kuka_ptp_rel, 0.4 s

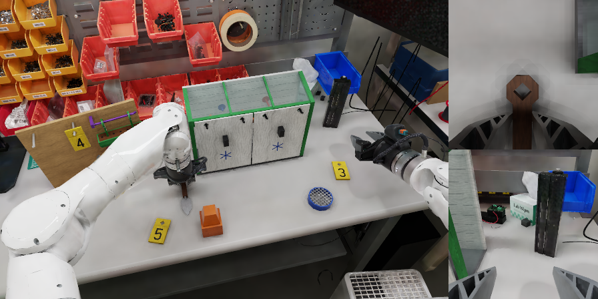R joints 25 3 -33 -101 85 11 3, 579 -402 152, 93 19 -33, 20 -98 0, 46. L joints 1 -65 -2 -66 -162 40 79, 571 114 17, 21 2 -98, 12 -99 0, 16. Camera -8 10 774, 69 -3 -73, -8 -100 -3

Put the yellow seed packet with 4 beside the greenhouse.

R: GRIP(44.6)
L: PTP_REL {A1 0.03, A2 0.09, A3 0.04, A4 -0.24, A5 0.23, A6 -0.22, A7 -0.21}
L: GRIP(28.3)
